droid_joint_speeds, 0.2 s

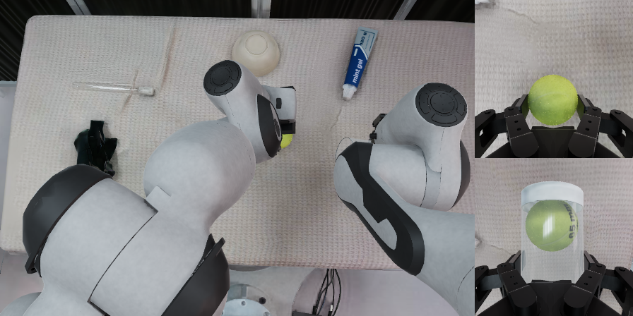R joints 18 -5 -13 -149 -2 143 45, 435 -212 153, 0 -1 -100, -99 -12 1, 71. L joints -36 25 10 -129 -56 155 61, 493 -11 46, 4 -34 -94, -99 -12 0, 59. Camera 177 28 1090, 23 4 -97, 15 -99 0

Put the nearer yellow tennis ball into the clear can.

[0.00, 0.00, 0.00, 0.00, 0.00, 0.00, 0.00, 0.63, 0.01, -0.01, 0.00, 0.00, 0.00, 0.00, 0.01, 0.78]
